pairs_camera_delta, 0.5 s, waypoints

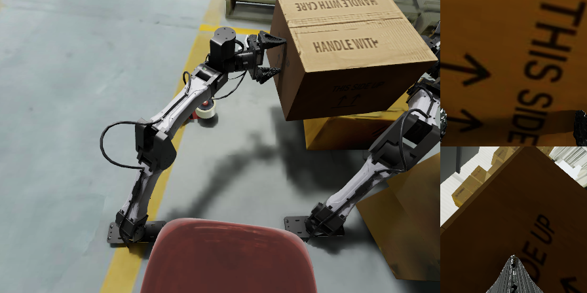R 528 -328 696, -66 -71 24, 39 -4 92, 0. L 180 -272 704, 98 -15 9, -3 -61 -79, 94. Camera 881, -1 -46 -89

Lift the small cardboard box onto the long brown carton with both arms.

R: position x=+2 y=-3 z=+6 rotation rx=-1.8 ry=-1.5 rz=+0.8 | L: position x=+24 y=+8 z=+8 rotation rx=+1.8 ry=+1.3 rz=-1.3
